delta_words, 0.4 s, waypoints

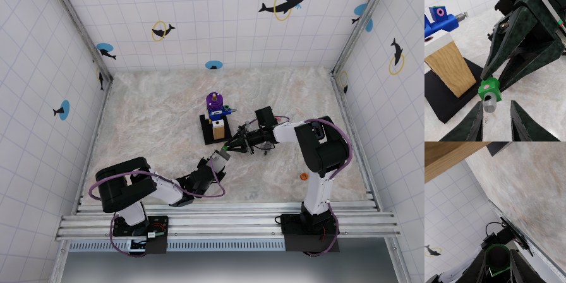R 25 864 463, -94 31 -16, 35 83 -44, 20. L -2 849 415, 47 28 84, 81 24 -54, 23. Camera 945, -4 87 49, 100 4 0

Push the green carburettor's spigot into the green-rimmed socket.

R tipaway 0 close 7 L left 15 up 2 near 14 ccw 1 close 1
